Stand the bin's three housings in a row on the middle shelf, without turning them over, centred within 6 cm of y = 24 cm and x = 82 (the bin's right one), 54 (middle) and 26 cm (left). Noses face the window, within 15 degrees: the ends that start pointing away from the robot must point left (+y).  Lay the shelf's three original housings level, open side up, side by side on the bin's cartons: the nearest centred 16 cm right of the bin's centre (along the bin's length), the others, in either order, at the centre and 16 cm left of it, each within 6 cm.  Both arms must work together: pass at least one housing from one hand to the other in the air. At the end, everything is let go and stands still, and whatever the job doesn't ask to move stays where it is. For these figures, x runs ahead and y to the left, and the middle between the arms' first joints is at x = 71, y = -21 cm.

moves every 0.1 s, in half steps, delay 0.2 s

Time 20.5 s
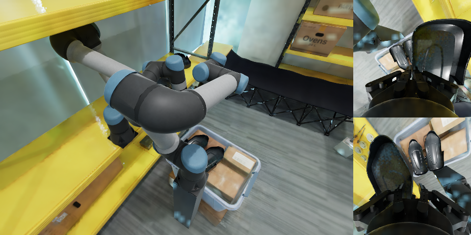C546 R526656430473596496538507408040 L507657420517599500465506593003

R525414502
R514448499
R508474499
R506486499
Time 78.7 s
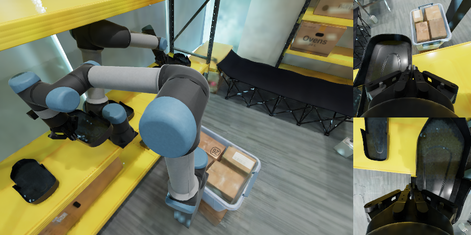C546 R382644361504600502545497589003 L477661541542587476430515430004

R369660559493508507497
R369678561493508507497
R380684557493508507497
R390686555493508507497
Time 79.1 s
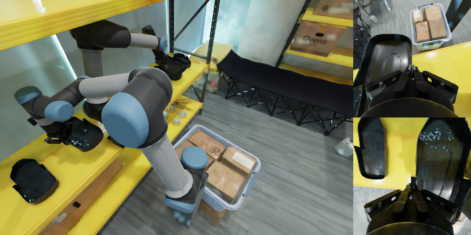C546 R362665369501600498548501588003 L477661541542587476430515430004

R405672548493506507497
R430636537495506505497
R456592524497504505497
R474554515
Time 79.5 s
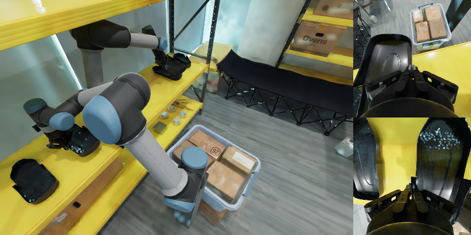C546 R349686375498600495550505587003 L477661541542587476430515430004

R487528508
R493514505
R496506503
R496504503
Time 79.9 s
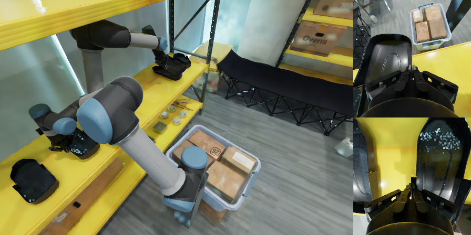C546 R345695377497600494551506586003 L477661541542587476430515430004

hold
hold
hold
hold
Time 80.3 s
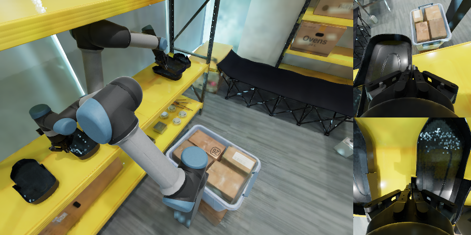C546 R345696378497600494551507586003 L477661541542587476430515430004

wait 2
R502500500
R502502500
R502504500
R502506500
R502508500
R502510500
R504510499
R504512499
R504512499
R504512499
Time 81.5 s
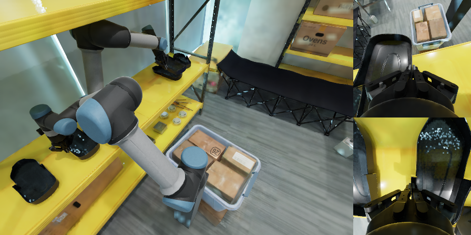C546 R345696378496600495551507586003 L477661541542587476430515430004

R504514499
R504512499498500498497
R504512499
R504512497
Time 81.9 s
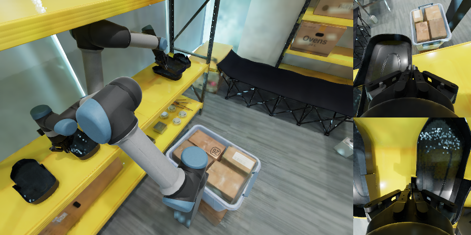C546 R345697378496600495551507586003 L477661541542587476430515430004

R504512497
R504512497
R502512498
R502512500
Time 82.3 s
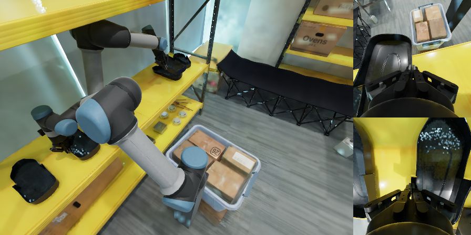C546 R345698378496600494551507586003 L477661541542587476430515430004

R502514500
R504514499
R504512499
R504510497
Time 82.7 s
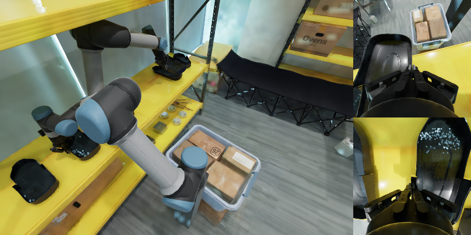C546 R345699378496600494551507586003 L477661541542587476430515430004

R504510497
R504512497
R504512497
R502512498
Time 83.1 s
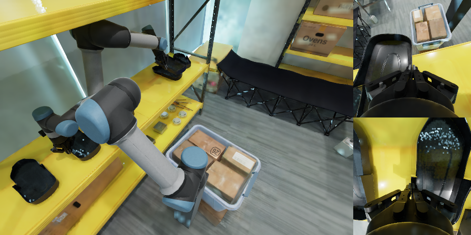C546 R345700378496600494551507586003 L477661541542587476430515430004

R500500500
hold
hold
hold
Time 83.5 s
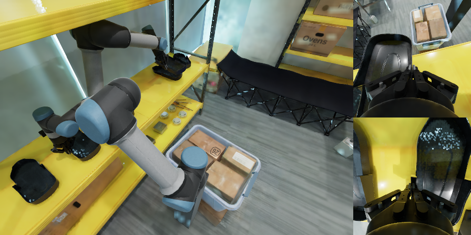C546 R345700378496600494551507586003 L477661541542587476430515430004

hold
hold
R500500500500500500537
R500500500500500502537
